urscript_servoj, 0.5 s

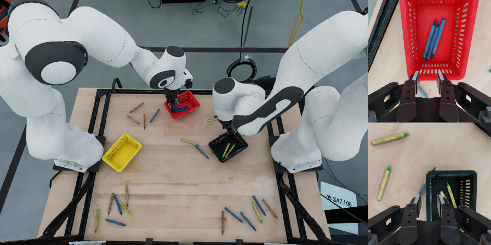R joints -1 -7 -21 -166 -7 148 90, 97 -185 105, -4 -19 -98, -84 -52 14, 27. L joints 19 15 15 -139 -8 144 -37, 242 82 92, -9 12 -99, -86 -51 2, 29. Camera -312 4 1016, 44 1 -90, 1 -100 -1
servoj([-0.0192, -0.1153, -0.3703, -2.8890, -0.1268, 2.5811, 1.5681]) # right
rq_move(173) # right
servoj([0.3286, 0.2540, 0.2674, -2.4243, -0.1372, 2.5134, -0.6535]) # left
rq_move(169) # left

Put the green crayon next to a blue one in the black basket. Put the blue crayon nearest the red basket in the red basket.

servoj([-0.0934, 0.1061, -0.4277, -2.7690, -0.0977, 2.7487, 1.6774]) # right
servoj([0.3204, 0.1265, 0.3371, -2.6681, -0.1874, 2.6643, -0.9455]) # left
